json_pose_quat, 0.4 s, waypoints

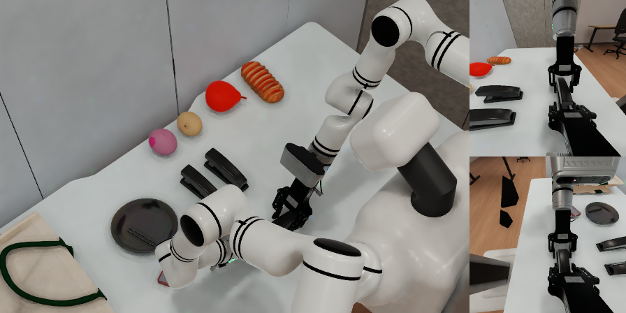R 289 -7 45, 1 49 -87, 100 -5 -1, 43. L 290 37 19, -2 -76 -65, -100 3 0, 47. Camera -230 621 1426, 43 -39 -82, -68 -74 0
{"right": {"position": [0.289, -0.007, 0.045], "rotation": [0.179, -0.702, -0.666, -0.179], "gripper": 0.043}, "left": {"position": [0.290, 0.037, 0.019], "rotation": [0.302, 0.633, -0.650, 0.293], "gripper": 0.047}}

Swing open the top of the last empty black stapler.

{"right": {"position": [0.288, 0.020, 0.046], "rotation": [0.121, -0.706, -0.687, -0.124], "gripper": 0.045}, "left": {"position": [0.290, 0.031, 0.016], "rotation": [0.304, 0.632, -0.650, 0.294], "gripper": 0.048}}
